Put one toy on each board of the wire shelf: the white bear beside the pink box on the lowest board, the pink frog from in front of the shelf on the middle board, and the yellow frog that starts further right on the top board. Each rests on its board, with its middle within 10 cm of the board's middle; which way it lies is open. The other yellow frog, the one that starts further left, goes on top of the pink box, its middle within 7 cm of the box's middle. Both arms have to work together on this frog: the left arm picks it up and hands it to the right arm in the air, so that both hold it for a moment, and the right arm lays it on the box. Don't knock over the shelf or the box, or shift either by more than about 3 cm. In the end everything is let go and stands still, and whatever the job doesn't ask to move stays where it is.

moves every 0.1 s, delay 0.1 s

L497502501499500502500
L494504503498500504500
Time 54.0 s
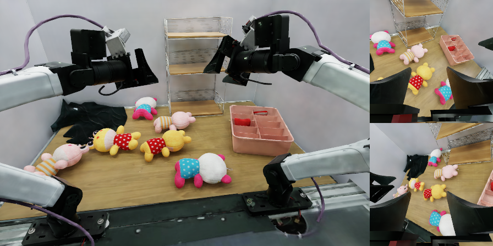C529 R523544413447523582580546539082 L468549411550515585585472455082

L486510507496500510500
L478513512494501515500
L468514516492502520500
L465511517491504522500
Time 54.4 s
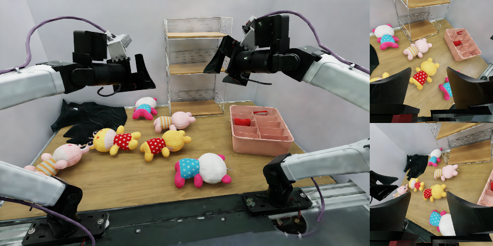C529 R523544413447523582580546539082 L463555414546528584589479459082

L464513515489507523490
L465517513487509522490
L475514506490509517493
L476516505489510515489
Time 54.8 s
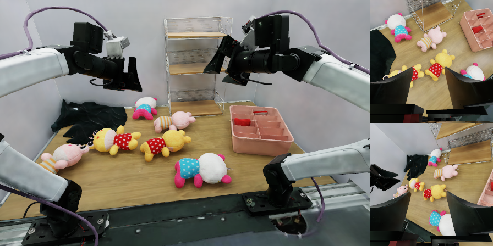C529 R523544413447523582580546539082 L451561421540547579591491459073

L475516505488511515490
L477509507491509512492
L474513510489509512489
L473517508487511511489
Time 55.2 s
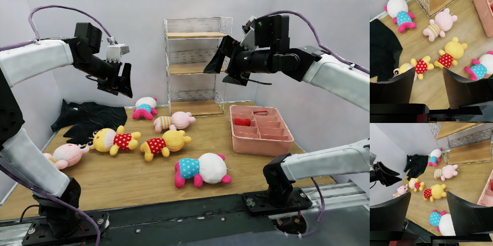C529 R523544413447523582580546539082 L443567423537562569589497455060

L475513509489510509493
L473518510488511508500
L474522507486512507500
L476518508487512505500
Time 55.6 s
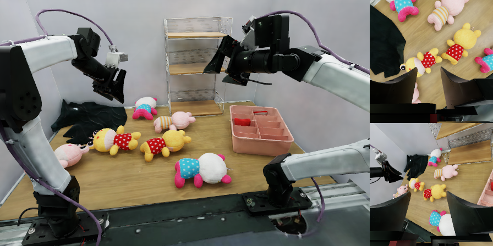C529 R523544413447523582580546539082 L435574428535574557586499449053

L476523509486512503500
L479527507485512501500
L480527506485512500500
L485528506486512498500
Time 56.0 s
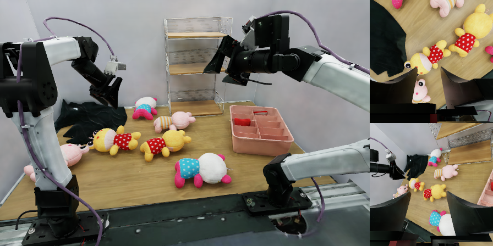C529 R523544413447523582580546539082 L426584433535584542582494443053

L490526503488511496500
L495521501490510495500
L498516500492508495500
L499510500494507495500
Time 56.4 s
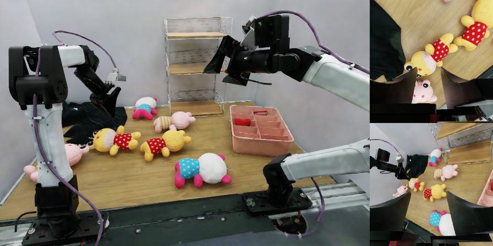C529 R523544413447523582580546539082 L423594435539588528577485438053

L499505500496505495500
L500503499497504495500
L501502499497503495500
L502502500497503494500
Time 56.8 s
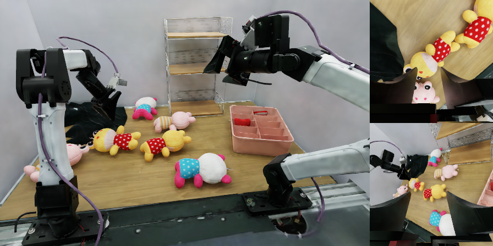C529 R523544413447523582580546539082 L423598435541588523575482436053

L503502500497502494500
L503503500497502494500
L502502499497502494500
L502499499498502495500
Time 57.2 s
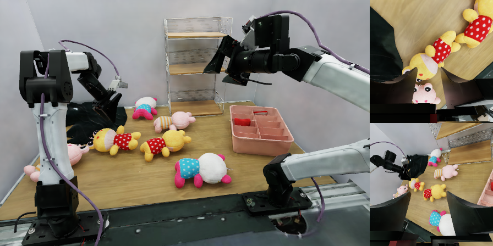C529 R523544413447523582580546539082 L423601435542588520574479436053

L501497499498501495500
L501494499499501496500
L501493499499501496500
L501494499499501496500
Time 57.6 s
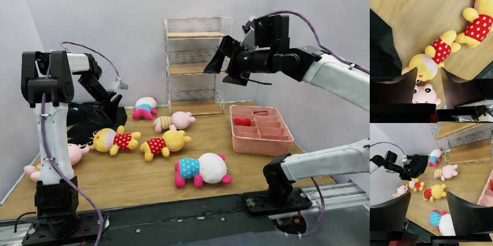C529 R523544413447523582580546539082 L423601435543588519573478435053

L501494498499501496500
L501495498499501496500
L501495498499500496500
L501495498499500496500
L501495498499500496500
L501495498499500496500
L501494498499500496500
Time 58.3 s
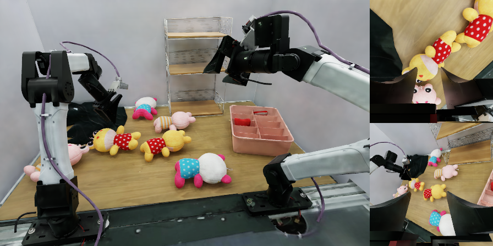C529 R523544413447523582580546539082 L423601435543588519573478435053

L501495499499500496500
L501496499500501497500
L502498499
L502499499
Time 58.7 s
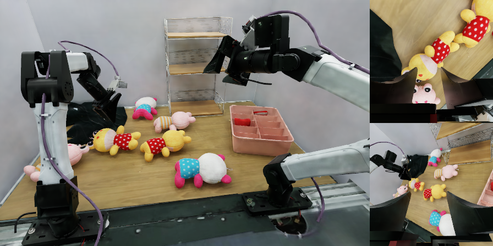C529 R523544413447523582580546539082 L423600435545587519573477435053

L501499499
L501499499
L501499499
hold
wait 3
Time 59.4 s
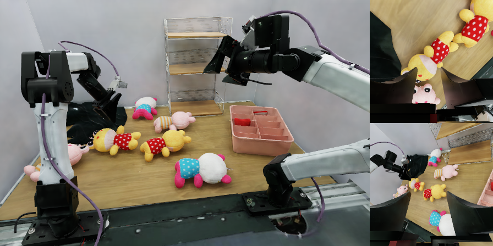C529 R523544413447523582580546539082 L423600435546587518572476435053

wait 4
L502506501
L504512501
L507523503501499501500
L511531504
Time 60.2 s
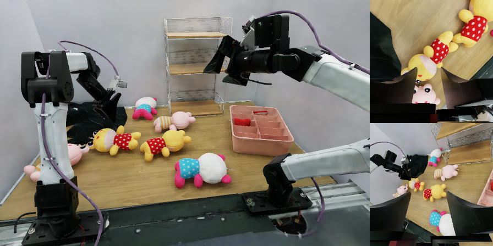C529 R523544413447523582580546539082 L423601435546587518572475435053

L512533504502499501500
L512526508503499501500
L511522509503499501500
L509518508503498501500
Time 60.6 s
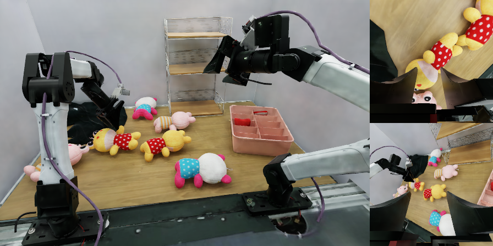C529 R523544413447523582580546539082 L426609436547587518572475435053

L508518506
L508519503
L507515502
L507515501
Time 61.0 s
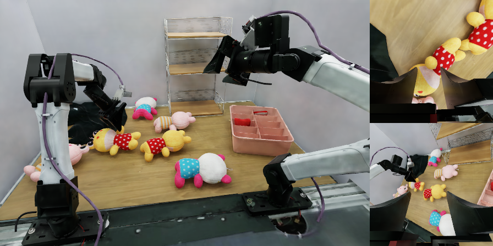C529 R523544413447523582580546539082 L427612437547586521572477435053

L507516500
L508517500
L507515500
L506513499
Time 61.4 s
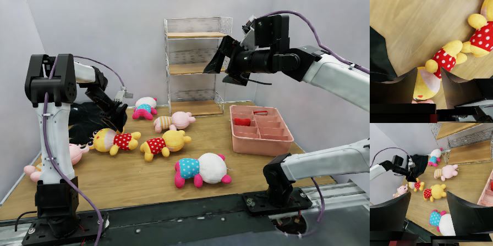C529 R523544413447523582580546539082 L428614438547586521572477435053

L504510499
L503509498
L503509498
L503509497
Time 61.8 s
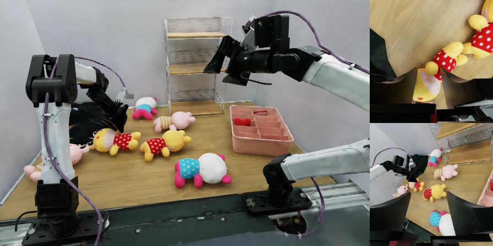C529 R523544413447523582580546539082 L428614438547586521572477435053

L503509497
L503509497
L503509497
L503509497
L503507498
L502504500
L500503500
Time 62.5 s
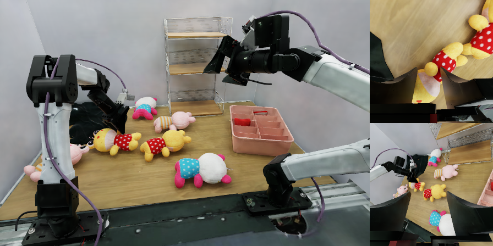C529 R523544413447523582580546539082 L430616438547586521572476435053

L498503499
L498503498
L498502498
L498502498
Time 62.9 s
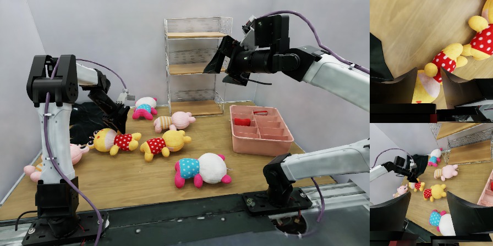C529 R523544413447523582580546539082 L430616438547586521572476435053

L498502498
L498502498
L498502498
L498502498
L498501499
L498501499
L498501499
L498501499
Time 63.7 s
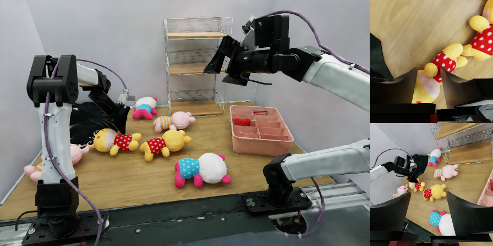C529 R523544413447523582580546539082 L430616438546586521573477436053

L498501499
L498501499500500501460
L498500499500500501460
L498500499500500501460
L498500499500501501476
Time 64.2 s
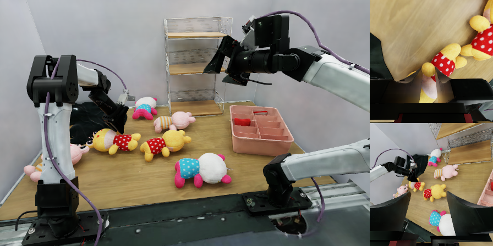C529 R523544413447523582580546539082 L430617438546586521573477436026

L498500499500501501476
L498499499500501501476
L498494499
L499488499
L500477499499497502490
L502465499498494503490
L504459501496487504490
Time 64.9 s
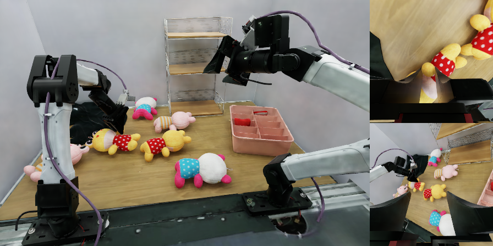C529 R523544413447523582580546539082 L430616437544588519574476438026

L506455503496481504490
L506458501496476504490
L506460499496473505490
R495502499 L505459499497472505490
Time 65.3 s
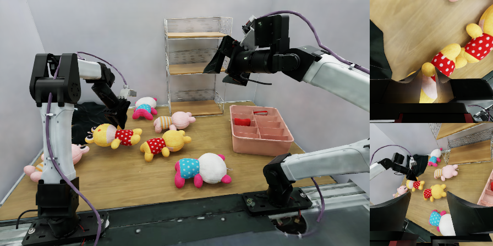C529 R523544413447523582580546539082 L432610437535592519585477453026

R490504498 L505455502500471505490
R478510495 L505453504503471504490
R468515494 L504454503504471503490
R474511498500504501500 L502459503504477502490
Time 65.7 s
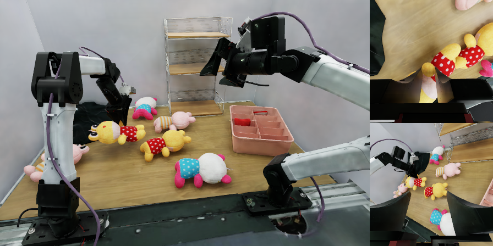C529 R516548409443525578578545543082 L434605437524595522595482476026

R474508500500507501500 L502461504505478501490
R474504502499510501500 L503462504506479501490
R470504499499510501500 L504462504506480501490
R465505496498509499488 L505460504508480501490
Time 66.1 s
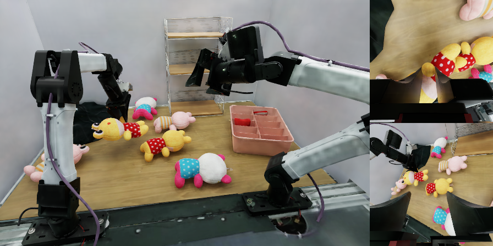C529 R505555406445532577581542541082 L435602437516596524599485495026

R466501498498511498488 L505459505508479501490
R468494498498512499491 L503459504509479500490
R469496497499512497490 L503459504509479500490
R470503496499512494490 L503459504510479500490
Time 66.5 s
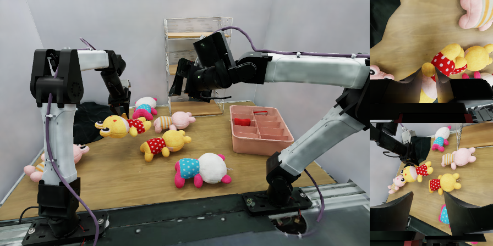C529 R491559403450538577585538536069 L437598437509596528598487512026

R472507496500511491493 L504460504510479500490
R471509496501510490495 L504460505511479499490
R472509497503510489500 L504459505512479499490
R473509497504510490500 L503459505512479499490
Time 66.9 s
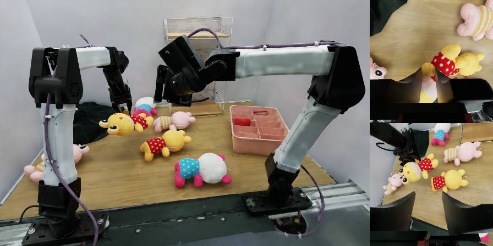C529 R479564400458544579590529532058 L438595437502595532595488529026

R472510497506509489500 L503459505512479498490
R472512498508508489500 L503460505513479498490
R473511499509507489500 L502461505513480498490
R477510503511507490500 L502461504513481498490
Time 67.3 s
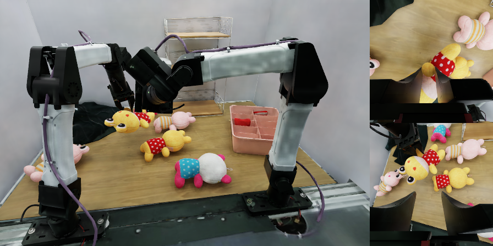C529 R466571397465546582594517530058 L440591437496593536588487545026

R482508506511506491500 L501463504513483498490
R487504508511506493500 L500465504512485498490
R490500508510505494500 L499468504511487498490
R491496507510504496500 L499470503510489498490
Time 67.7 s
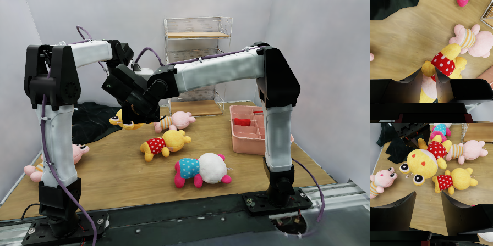C529 R460578397471544585596507529058 L441588438491591540582484555026

R492493506509503497500 L499472503509491499490
R494493506508503498500 L499472503509492499490
R495492507508503499500 L498472502509493499490
R496493508508503499500 L498471502509494499490
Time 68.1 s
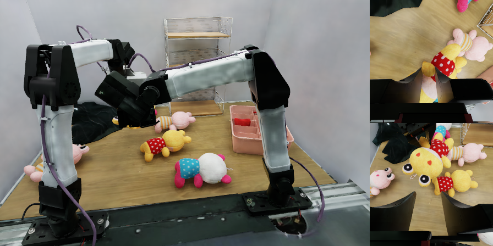C529 R458580398473542587596503529058 L442587438489591541578482560026

R497495508508502499500 L498471502509494499490
R497497509508502498500 L498471502509494499490
R499498508507503498500 L498472502509495499490
R502500507506503497500 L497472501509497499490
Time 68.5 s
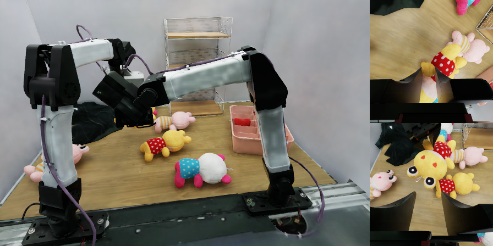C529 R455579399472539588595503530058 L442586438488590541575481563026

R505501506505503497500 L497473501508498499490
R506499506505503497500 L497474501508498499490
R506499506505503497500 L497476501507498500490
R507498506504504497500 L497477502507498500490
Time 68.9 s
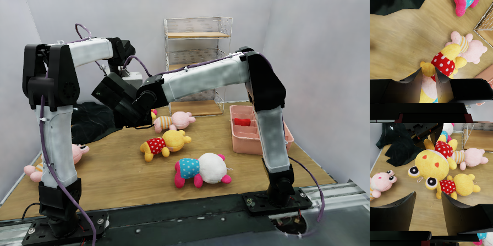C529 R455579399471538588595502530058 L442585438488590542575480563026

R507498505504504498500 L497477502507498500490
R507499505504504498500 L498477501507499500490
R507499505504504498500 L498477501507499500490
R507499505504504498500 L498477501507499500490
R507499505504504498500 L497477501507499500490
R507499505504504498500 L497477502507499500490
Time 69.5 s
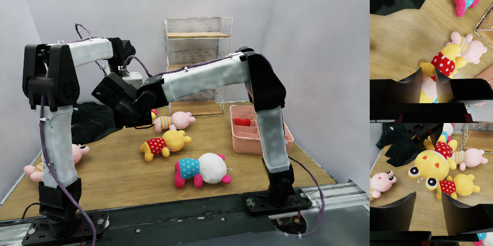C529 R455579399472538588596502529058 L442585438487590543575480563026

R506500505503503498500 L497477502507499500490
R504501503502502498500 L497477502507499499490
R503502502 L497477502507499499490
R502502501 L497477502507499500490
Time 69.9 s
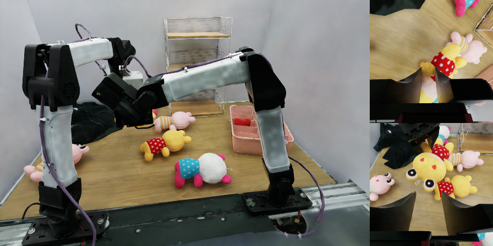C529 R456578400474535590596501527058 L442585438487590543575480563026

R501502501 L498477501507499500490
R501502500 L498477501507499499490
R501502500 L497477502507499499490
R501502500 L497477502507499500490
R501502500 L498477501507499500490
R501502500 L498477501507499499490
R501502500 L497477502507499499490
R501502500 L497477502507499499490
R501502500 L498477501507499500490
R501502501 L499477501507499500490
R500506502499501497500 L498477501507499499490
R500511504497501496500 L497477502507499499490
R498519509493502493500 L497477501507499499490
R496521512490503493500 L498477501507499499490
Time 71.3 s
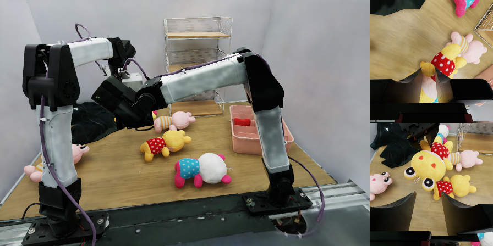C529 R456582400477537590596496527058 L442585438487590543575480563026

R495516514489503495500 L498477501507499499490
R498515515490502496500 L498477501507499499490
R499513512491501497500 L498477501507499499490
R497510509493500498500 L498477501507499499490
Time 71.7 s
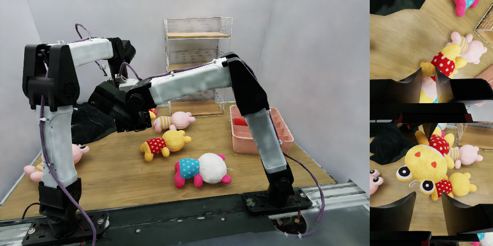C529 R456588405483544588597491523058 L442585438487590543575480563026

R495507508494499500500 L498477501507499499490
R495506507494499501500 L498479502506499500490
R496502505495499501500 L499484502505499500490
R495502506495499502500 L499492503
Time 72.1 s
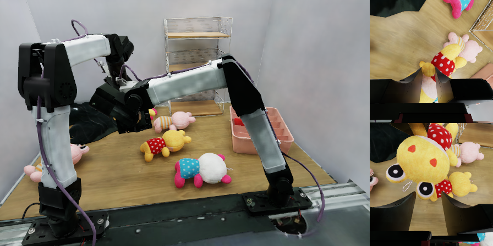C529 R456590407485546587597490522058 L442580438488588547574477563026

R494502507496499502500 L499496503
R493502508496499502500 L499497504
R493501507497499502500 L500497504
R493499505497498502500 L500497503
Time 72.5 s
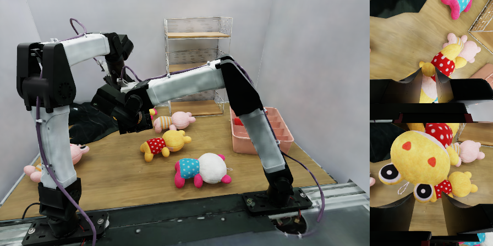C529 R456592409486547587597489521058 L442580438488587547574477563026

R492496503497498503500 L500497503
R492495502497498504500 L499497504
R493495502497498504500 L499497504
R493495502497498503500 L499497503
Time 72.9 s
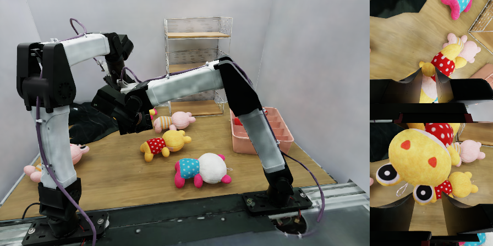C529 R456593409486548587597489522058 L442580438488587547574477563026

R494495502497498503500 L500497503
R494495502498498503500 L500497503
R494495502498499503500 L500497503
R494495502498499503500 L499497504
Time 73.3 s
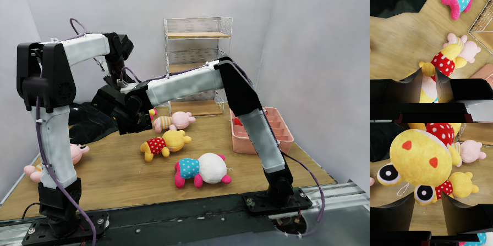C529 R455593409485548587597490522058 L442580438487587547574477563026

R495495502497499503500 L499497503
R495495502497499503500 L500497503
R495495502497499503500 L500498503
R495495502497499503500 L500498503
R495495502497499503500 L500498503
R496496502498499502500 L500498503
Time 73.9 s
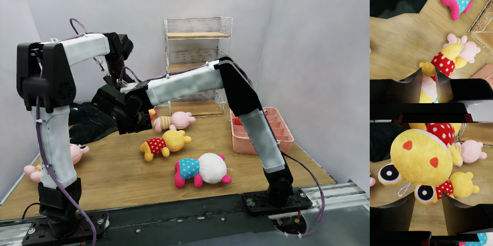C529 R455592409484548586597491523058 L441580438487587547574477563026

R497497501 L500498503
L500498503
L500500502
hold
